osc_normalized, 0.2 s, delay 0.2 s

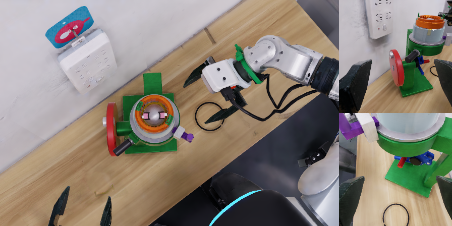R 257 -112 192, 9 82 -56, 99 -13 -4, 79. L 226 167 244, 62 -78 -5, -78 -62 0, 70. Camera 127 59 1050, 17 -12 -98, -60 -80 0

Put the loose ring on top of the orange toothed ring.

[-0.032, -0.057, -0.139, -0.040, 0.014, -0.105, -1.00, 0.000, 0.000, 0.000, 0.000, 0.000, 0.000, -0.76]
